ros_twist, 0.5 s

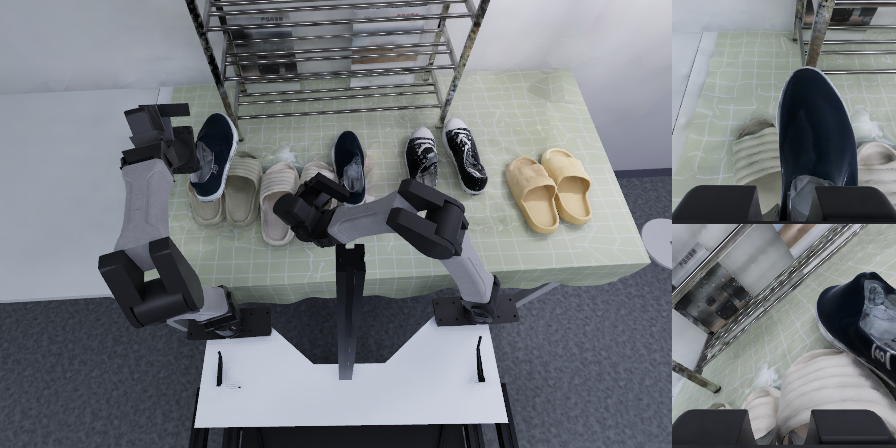R 339 115 64, 96 -5 -26, -20 -77 -61, 9. L 351 365 178, 73 -2 -68, -2 -100 1, 7. Camera -190 43 879, 45 -1 -89, -5 -100 -1

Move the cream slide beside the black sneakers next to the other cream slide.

right_twist: {linear: {x: 0.019, y: -0.002, z: -0.005}, angular: {x: 0.00, y: 0.00, z: 0.00}}
right_gripper: {position: 0.000}
left_twist: {linear: {x: 0.000, y: 0.000, z: 0.000}, angular: {x: 0.00, y: 0.00, z: 0.00}}
left_gripper: {position: 0.000}
